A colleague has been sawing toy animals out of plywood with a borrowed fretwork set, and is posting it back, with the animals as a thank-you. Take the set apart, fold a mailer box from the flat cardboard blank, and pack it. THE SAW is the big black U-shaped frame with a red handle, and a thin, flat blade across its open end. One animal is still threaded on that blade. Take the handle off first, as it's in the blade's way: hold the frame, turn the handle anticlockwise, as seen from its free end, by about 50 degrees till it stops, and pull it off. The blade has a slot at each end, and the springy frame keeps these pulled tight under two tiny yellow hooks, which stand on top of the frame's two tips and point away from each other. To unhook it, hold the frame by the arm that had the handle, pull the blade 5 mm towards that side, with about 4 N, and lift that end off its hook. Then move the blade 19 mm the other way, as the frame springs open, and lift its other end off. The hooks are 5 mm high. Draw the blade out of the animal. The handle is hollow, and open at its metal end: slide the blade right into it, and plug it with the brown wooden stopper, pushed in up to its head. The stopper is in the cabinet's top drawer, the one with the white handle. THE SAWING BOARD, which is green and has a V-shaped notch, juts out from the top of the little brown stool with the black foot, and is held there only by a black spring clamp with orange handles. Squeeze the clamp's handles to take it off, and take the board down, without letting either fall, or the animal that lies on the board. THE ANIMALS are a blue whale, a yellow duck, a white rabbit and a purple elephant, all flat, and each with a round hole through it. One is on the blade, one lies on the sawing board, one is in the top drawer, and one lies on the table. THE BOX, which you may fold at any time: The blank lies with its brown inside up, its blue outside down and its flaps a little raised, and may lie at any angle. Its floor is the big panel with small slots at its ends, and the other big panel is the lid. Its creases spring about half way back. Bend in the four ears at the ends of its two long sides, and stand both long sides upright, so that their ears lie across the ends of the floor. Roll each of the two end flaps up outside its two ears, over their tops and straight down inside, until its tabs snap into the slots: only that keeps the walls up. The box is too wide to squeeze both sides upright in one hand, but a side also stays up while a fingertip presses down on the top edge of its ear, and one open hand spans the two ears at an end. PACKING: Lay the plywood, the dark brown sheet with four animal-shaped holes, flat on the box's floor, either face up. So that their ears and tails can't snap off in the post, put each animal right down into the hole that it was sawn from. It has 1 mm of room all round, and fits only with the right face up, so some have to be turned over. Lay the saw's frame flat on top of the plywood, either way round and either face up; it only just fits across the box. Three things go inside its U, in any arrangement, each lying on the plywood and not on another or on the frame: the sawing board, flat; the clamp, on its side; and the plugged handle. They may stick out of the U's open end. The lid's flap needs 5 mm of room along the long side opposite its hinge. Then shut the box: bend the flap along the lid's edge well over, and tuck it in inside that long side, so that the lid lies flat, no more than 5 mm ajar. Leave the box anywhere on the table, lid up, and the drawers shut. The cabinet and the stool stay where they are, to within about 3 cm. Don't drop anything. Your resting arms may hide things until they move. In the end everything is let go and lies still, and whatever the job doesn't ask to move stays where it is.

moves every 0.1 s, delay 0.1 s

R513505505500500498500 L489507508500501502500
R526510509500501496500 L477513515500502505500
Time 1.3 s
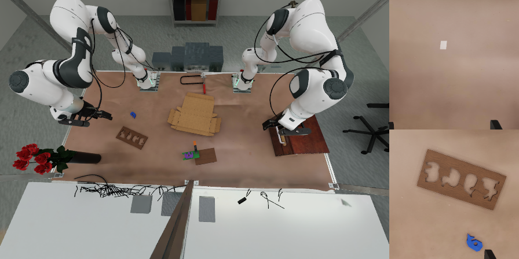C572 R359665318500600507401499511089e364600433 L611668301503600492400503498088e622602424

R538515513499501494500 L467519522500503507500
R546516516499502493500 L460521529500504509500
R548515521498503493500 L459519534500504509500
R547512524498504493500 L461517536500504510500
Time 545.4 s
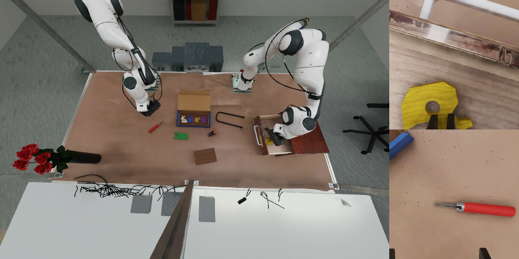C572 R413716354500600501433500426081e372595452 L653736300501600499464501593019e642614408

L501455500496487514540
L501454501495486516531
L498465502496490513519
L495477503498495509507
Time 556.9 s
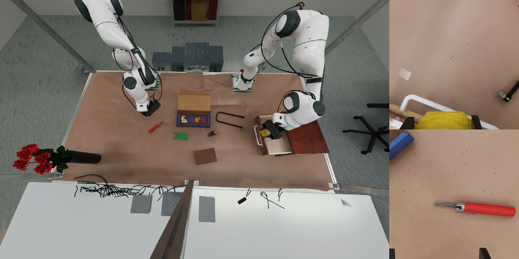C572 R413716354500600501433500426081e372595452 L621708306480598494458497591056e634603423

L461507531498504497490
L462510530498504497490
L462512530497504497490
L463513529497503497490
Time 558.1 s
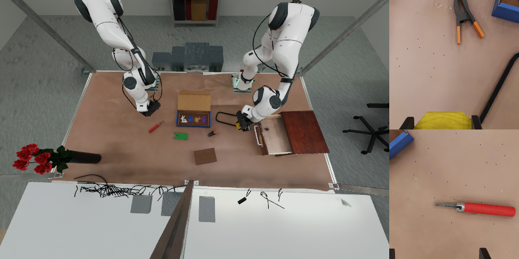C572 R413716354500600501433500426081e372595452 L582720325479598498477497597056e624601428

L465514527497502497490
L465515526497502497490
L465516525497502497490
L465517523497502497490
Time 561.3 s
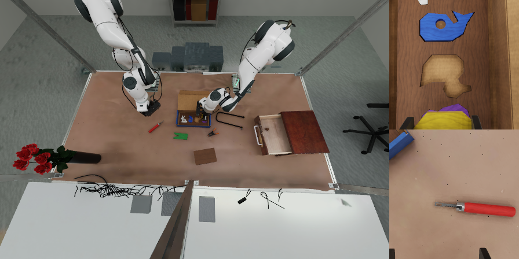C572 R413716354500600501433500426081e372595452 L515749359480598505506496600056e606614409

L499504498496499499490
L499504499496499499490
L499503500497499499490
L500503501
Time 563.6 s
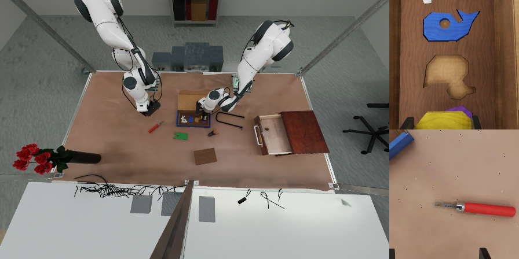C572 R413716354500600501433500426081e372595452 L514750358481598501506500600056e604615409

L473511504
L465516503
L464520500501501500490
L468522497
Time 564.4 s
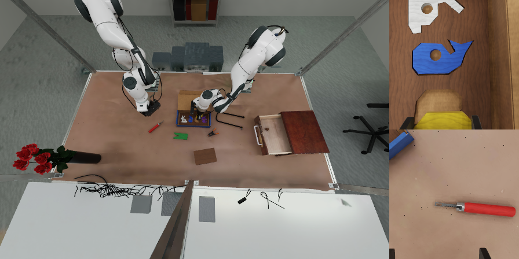C572 R413716354500600501433500426081e372595452 L502755361481598501507500600056e598621406

L488520494
L489518495
L489517496
L490516496
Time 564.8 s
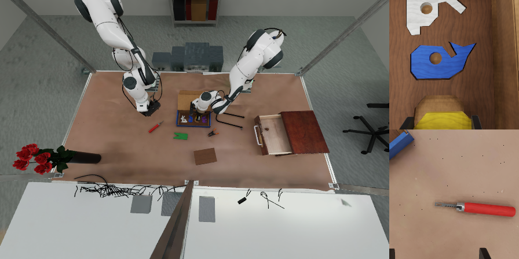C572 R413716354500600501433500426081e372595452 L501757361481598501507500600056e596623404

L491515496
L492515495
L492515495
L492515496
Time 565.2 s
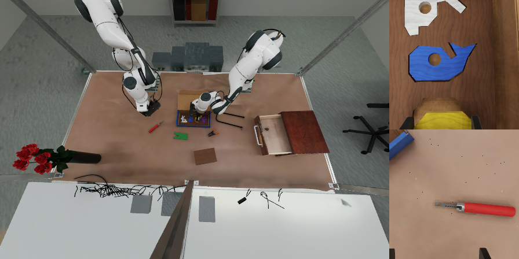C572 R413716354500600501433500426081e372595452 L501759361481598502507500600056e596624404

L492515496
L492515496
L492513496
L492512496
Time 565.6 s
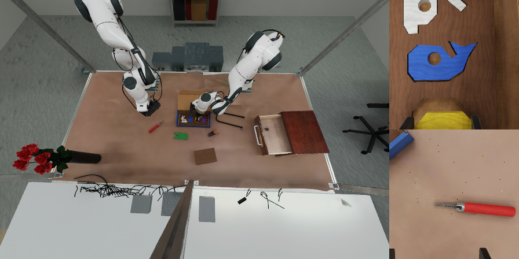C572 R413716354500600501433500426081e372595452 L501760361481598502507500600056e595624403

L492511496
L492511496
L492511496
L492510497
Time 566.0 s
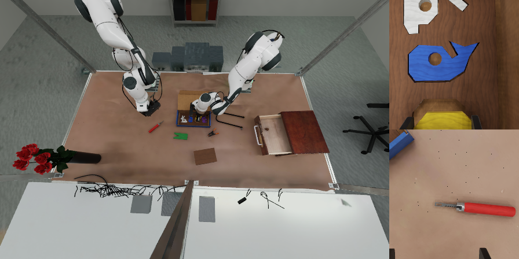C572 R413716354500600501433500426081e372595452 L501761360481598501507500600056e594625403

L494508498
L497504498
hold
L502498499
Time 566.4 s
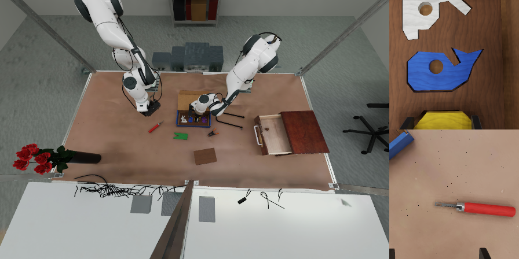C572 R413716354500600501433500426081e372595452 L498764360481598502507500600056e593628402

L503497500
L503497501
L503497501
L503497501
L503497501
L503497501
L503497502
L503497502
L503498502
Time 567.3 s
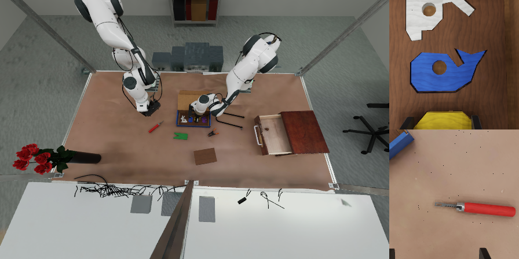C572 R413716354500600501433500426081e372595452 L498763359481598501507500600056e593628402

L503499503
L503500503
L503500503
L502500502
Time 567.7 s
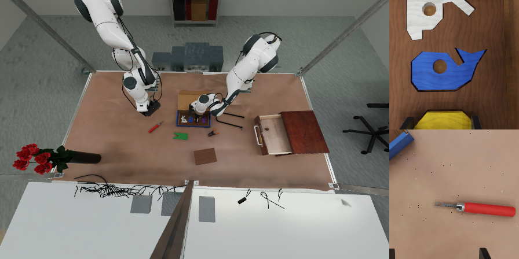C572 R413716354500600501433500426081e372595452 L499763359481598501507500600056e593627402

hold
hold
hold
hold
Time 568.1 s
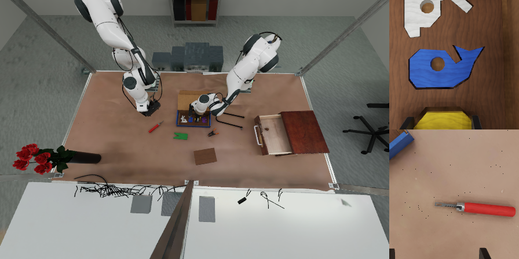C572 R413716354500600501433500426081e372595452 L499763360482598501507500600056e593627402

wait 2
L498501501500500499490
hold
L498501499500500497490
L497501498500499497490
L496501497500499497490
L494500496
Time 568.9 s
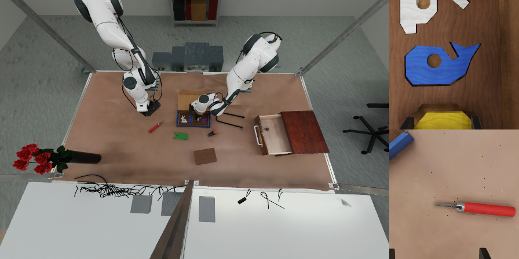C572 R413716354500600501433500426081e372595452 L500763360483599502507499600056e593627402

L493500496
L493500496
L493501496
L494501496
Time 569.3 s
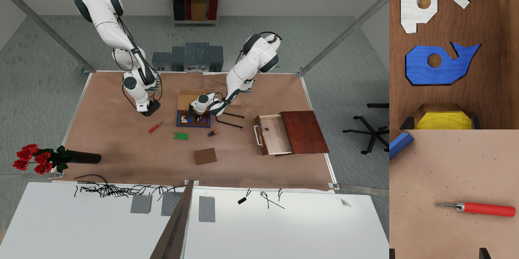C572 R413716354500600501433500426081e372595452 L500763360485599502507499600056e592627402

L496503496
L498504497
L500505497
L500505498
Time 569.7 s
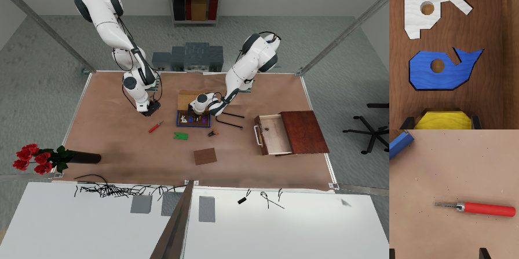C572 R413716354500600501433500426081e372595452 L499762360485599501506500600056e592627403

L499504499
L499502500
L498501500
hold
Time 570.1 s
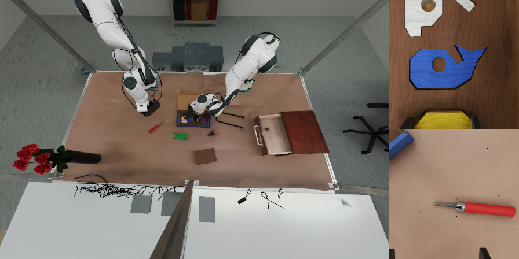C572 R413716354500600501433500426081e372595452 L499764359485599502506499600056e591628402

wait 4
L500499501500500502490
L500499501500500504490
L500499501500500505490
L503500502500500506490
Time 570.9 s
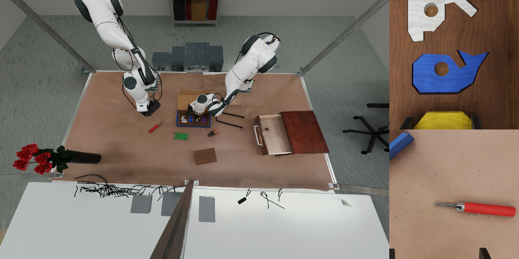C572 R413716354500600501433500426081e372595452 L497763359483599501506500600056e591628402

L506501503501500504490
L507501504501500503490
L507501505
L505500505
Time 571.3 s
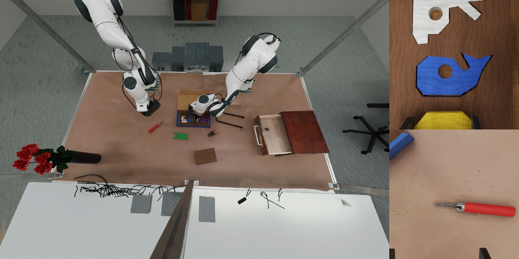C572 R413716354500600501433500426081e372595452 L497763358480598500505501600056e592628402

L505499505
L504498503
L503498501
L502498500
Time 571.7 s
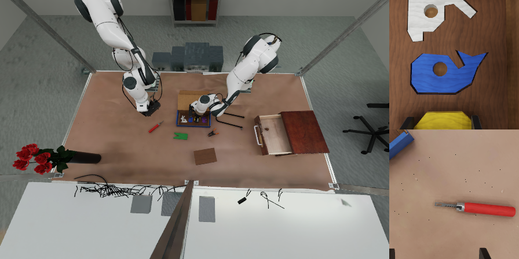C572 R413716354500600501433500426081e372595452 L498764359479598501505500600056e593628401

L502498500
L501497501
L501497501
L501498500
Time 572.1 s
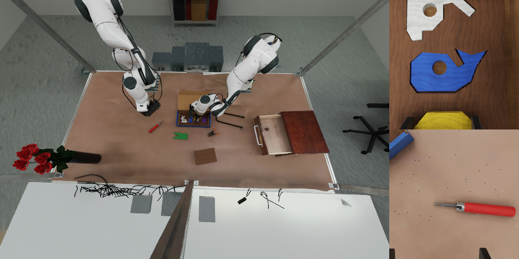C572 R413716354500600501433500426081e372595452 L498764359479598501506500600056e593628401

L501498500
hold
hold
hold
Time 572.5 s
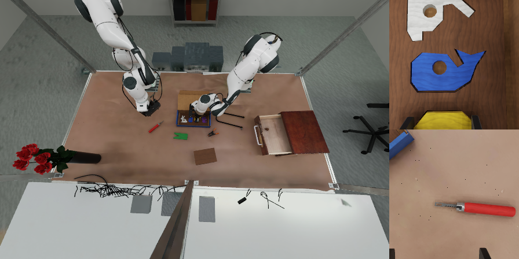C572 R413716354500600501433500426081e372595452 L498763359479598501506500600056e594627401

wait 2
L500501500
L501501499
L501502499
L501503499
L501504499
L501505499
L500505499
L499506499
L499506499
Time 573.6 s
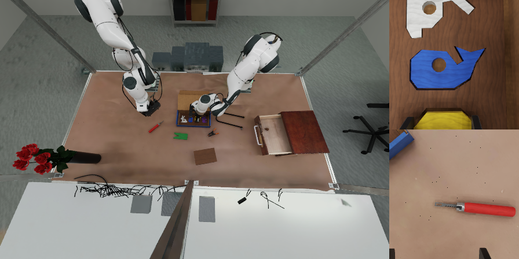C572 R413716354500600501433500426081e372595452 L499764360479598501506500600056e594627401

L498507499
L498507499
L497506499
L497506499
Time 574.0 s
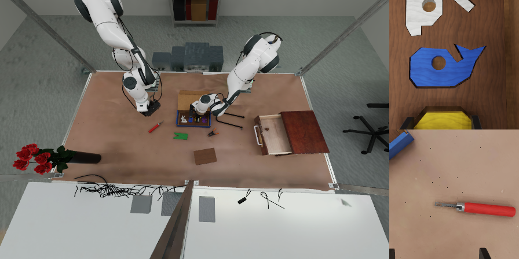C572 R413716354500600501433500426081e372595452 L500764360480598501506500600056e594627401

L497506499
L496506499
L496505499
L496504499
L496503499
L496503499
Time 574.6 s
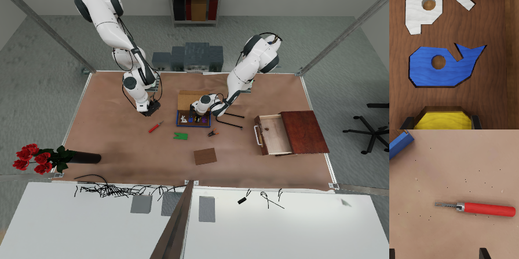C572 R413716354500600501433500426081e372595452 L499764360479598501506500600056e593628401

L496502499
L496502499
L496501499
L496501499
L496501499
L496502499
L497502499
L497502499
L497502499
L498502499
L499503499
L500504500
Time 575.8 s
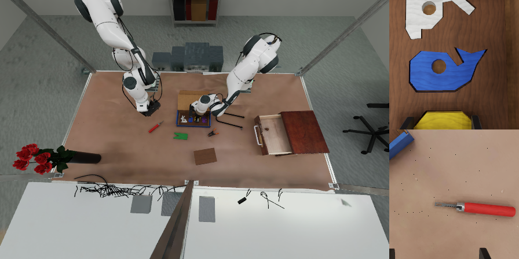C572 R413716354500600501433500426081e372595452 L499764359479598501506500600056e593628401

L500504500
L500504500
L500503500
L500503500
L500503500
L500504500
L500503500
L500503500
L500503500
L501502499
L501502499
L501502499
L501502499
L501502498501499499490
L501502498
L501502499
L501501499
hold
L502501500
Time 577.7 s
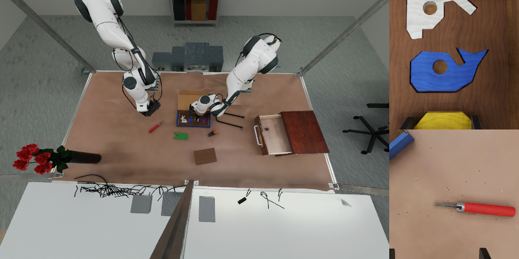C572 R413716354500600501433500426081e372595452 L498765359479598501506500600056e593628401

L502502500
L502502500
L502502500
L502502500
L502502500
L502502500
L502502500
L502502500
L502502500
L502501500
hold
L502501500500499500514
L502501500500499500508
L502501500500499500508
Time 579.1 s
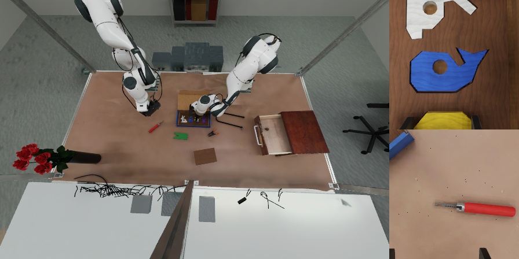C572 R413716354500600501433500426081e372595452 L498765359479598501506500600060e593629401

hold
L500497498
L500496499
L500496499
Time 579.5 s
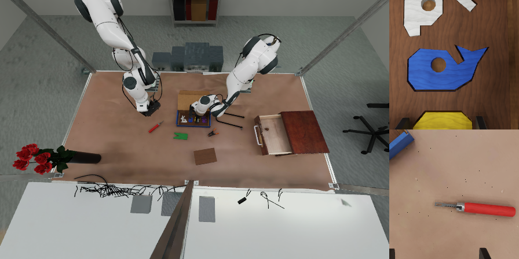C572 R413716354500600501433500426081e372595452 L499766359479598502505499600064e593629400

L500496499
L500496499
L500496499
L501497499
L501497500
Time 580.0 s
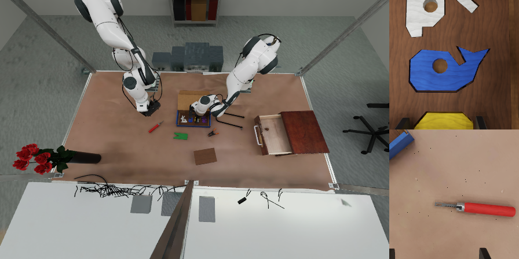C572 R413716354500600501433500426081e372595452 L498766359479598501505500600064e593628401

L501486500
L502475500
L505464501
L511457503501501498500
L525454505501502497500
L538453508502503496500
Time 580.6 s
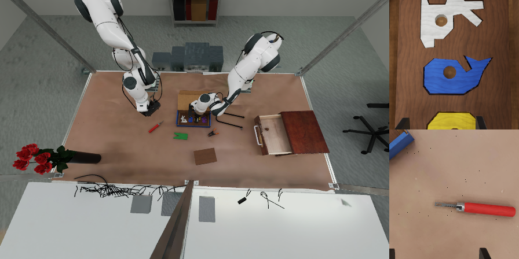C572 R413716354500600501433500426081e372595452 L497757357478598499505502600064e595625403

L535466511502503497500
L529479512502503497500
L519491514503503498500
L511498515503503499500
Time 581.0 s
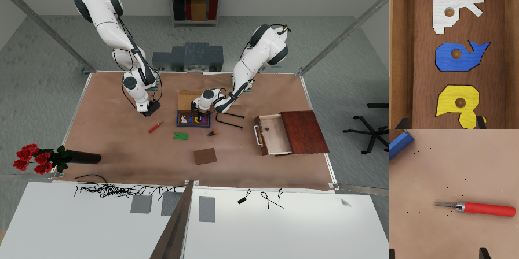C572 R413716354500600501433500426081e372595452 L504747355481598498505503600064e601618407

L507501514504504500500
L507500512503503500500
L506499508502503500500
L505497504
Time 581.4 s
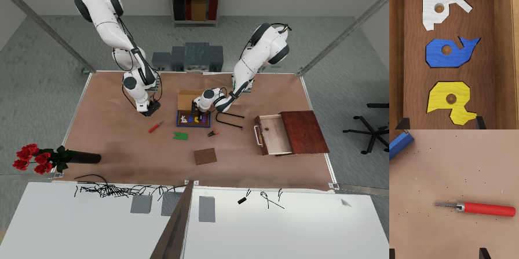C572 R413716354500600501433500426081e372595452 L506748359481598501507500600064e601617408

L504496502
L502496501
L501498501
hold
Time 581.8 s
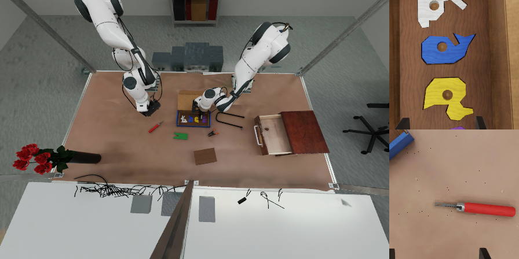C572 R413716354500600501433500426081e372595452 L507747359481598502508500600064e602616408

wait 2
L499501499
L499501499
L499501499
L499501499
L499501499
L499501499
L499501499
L499501499
L499501499
L499501499
L499501499
L513498497500501499467
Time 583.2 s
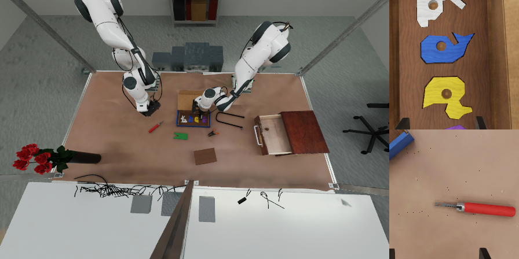C572 R413716354500600501433500426081e372595452 L507747359481598501508500600064e603616408

L528495494500502497467
L540492493500504496468
L549488493499505496484
L553485496499505496500
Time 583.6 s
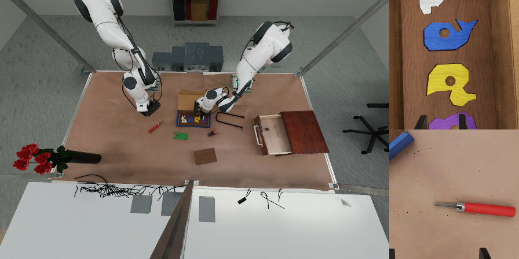C572 R413716354500600501433500426081e372595452 L514747356483599503510499600031e605614409

L554484499498506495500
L554484500498506495500
L554484501498506495500
L552484501498506495500
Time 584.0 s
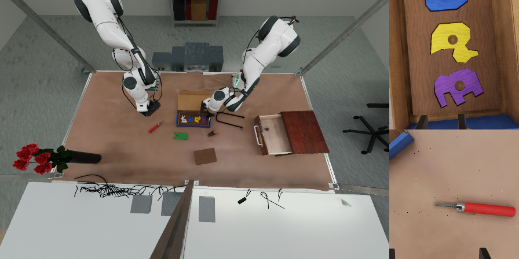C572 R413716354500600501433500426081e372595452 L529744354487599503515499599031e611610413

L552485500498506495500
L552485499498506495500
L551485499498506495500
L552485499498506494500
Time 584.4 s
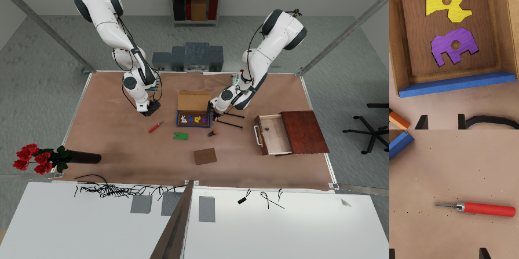C572 R413716354500600501433500426081e372595452 L543741352491600503519499598031e615606419

L552485499497506494500
L548486499497505495500
L536488501498504496500
L531489501498504496500
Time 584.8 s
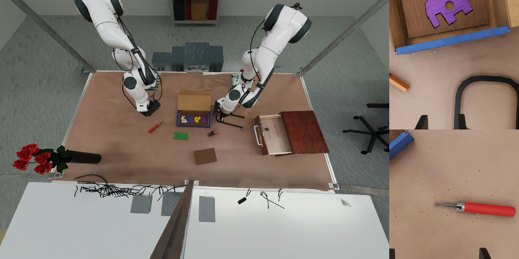C572 R413716354500600501433500426081e372595452 L556738350495600502523499597031e618603424

L527490502498504496500
L524491501498504497500
L522491501498503497500
L520492501499503497500
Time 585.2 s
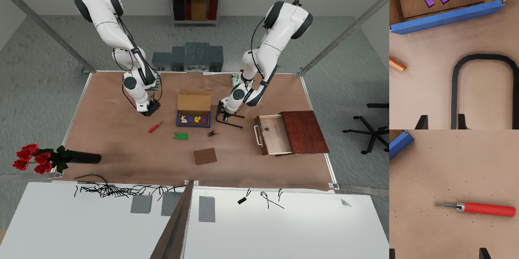C572 R413716354500600501433500426081e372595452 L562737349497600502526499597031e618601427

L518492501499502498500
L516492501499502498500
L515493501498502498500
L515493501498503498500
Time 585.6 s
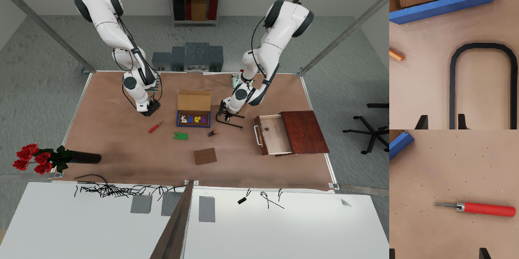C572 R413716354500600501433500426081e372595452 L566736349498600502527499596031e619601429

L514493501498502498500
L512493501498502498500
L510494501498502498500
L507494502
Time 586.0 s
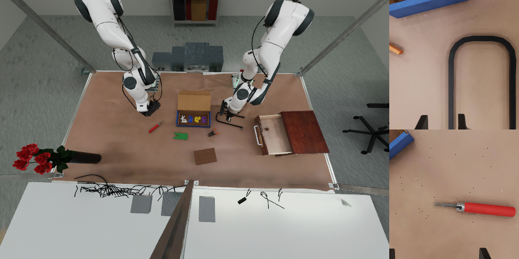C572 R413716354500600501433500426081e372595452 L568736349499600502528499596031e619600430

L506495502
L506495501
L506495501
L505495501
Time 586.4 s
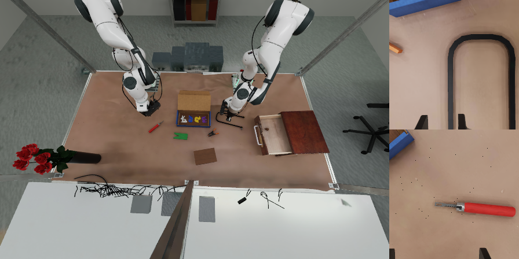C572 R413716354500600501433500426081e372595452 L569735349499600501529499596031e619600431

L504496501
L502497501
hold
hold
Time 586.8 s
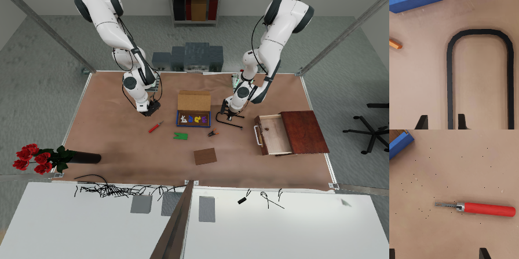C572 R413716354500600501433500426081e372595452 L570734349500600500529500596031e618599433

L498501500
L498502500
L498502499
L498502499
L498502499
L498502499
L498502499
L498502499
L498502499
L498502499
L498501499
L499501499
L499500498
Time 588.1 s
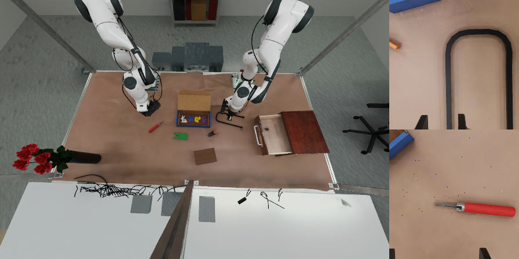C572 R413716354500600501433500426081e372595452 L570734349500600500529500596031e618599433

L499499498
L499499498
L498499498
L503513497
L507528496
L509532496
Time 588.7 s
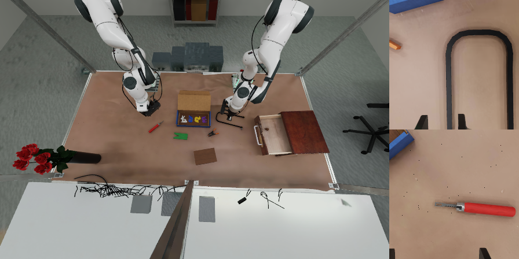C572 R413716354500600501433500426081e372595452 L570736349500600500530500595031e619600431

L514542496
L516548497
L515541498
L514543499
